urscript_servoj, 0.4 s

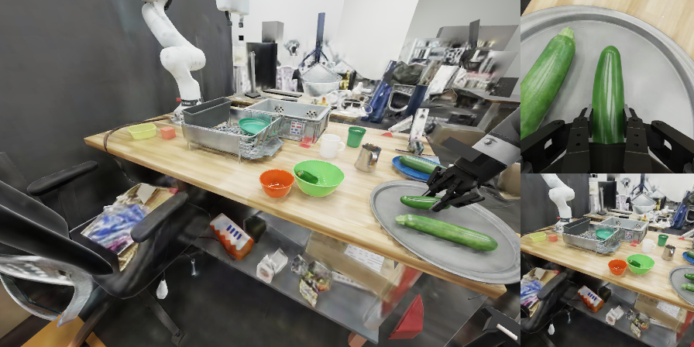R joints -230 -66 138 -154 -68 -111, 405 -135 39, 20 33 -92, 86 -51 0, 29. Camera 263 480 386, 74 -39 -54, -46 -89 2
servoj([-4.0207, -1.1473, 2.4057, -2.6919, -1.1905, -1.9407])
rq_move(167)

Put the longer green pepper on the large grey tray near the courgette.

servoj([-4.0195, -1.1247, 2.4051, -2.7078, -1.1901, -1.9399])
rq_move(255)
